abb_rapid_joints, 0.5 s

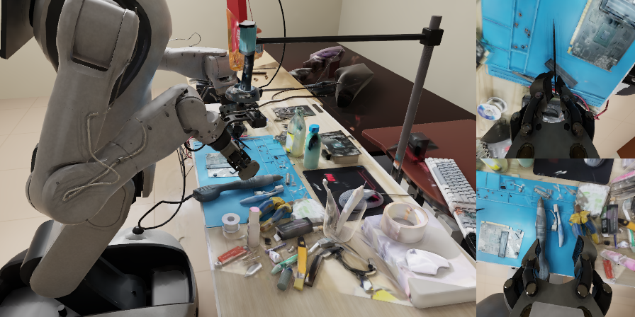R joints -104 -57 63 -140 -84 35 68, 298 -161 113, 62 8 -78, 13 -99 0, 66. L joints 77 -51 -62 -108 53 -39 -66, 327 169 38, 13 -37 -92, -95 -32 0, 3. Camera 112 -942 618, 17 84 -51, 98 -20 0
T_ROB_R: MoveAbsJ [-104.1,-56.9,63.4,-140.0,-84.2,34.8,67.6], vmax, fine, tool0;
T_ROB_R: g_MoveTo 65.8;
T_ROB_L: MoveAbsJ [77.0,-50.9,-61.6,-108.3,53.0,-38.7,-66.4], vmax, fine, tool0;
T_ROB_L: g_MoveTo 3.5;

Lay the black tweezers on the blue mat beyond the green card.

T_ROB_R: g_MoveTo 65.9;
T_ROB_L: MoveAbsJ [56.3,-51.1,-46.2,-93.1,51.9,-57.4,-58.0], vmax, fine, tool0;
T_ROB_L: g_MoveTo 0.0;
